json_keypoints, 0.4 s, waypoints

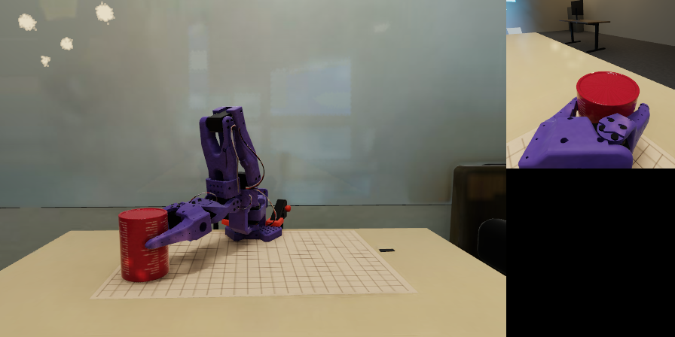R 195 -130 56, 83 -53 -16, -53 -85 0, 73. Camera 657 56 213, -99 -8 -12, -8 100 0
{"arm": {"points": [94.5, -66.3, 75.3, 219.5, -90.4, 56.0, 169.7, -169.0, 56.1]}}

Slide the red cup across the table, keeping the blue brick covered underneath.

{"arm": {"points": [94.9, -65.9, 74.9, 224.8, -81.0, 53.5, 165.1, -176.3, 53.7]}}
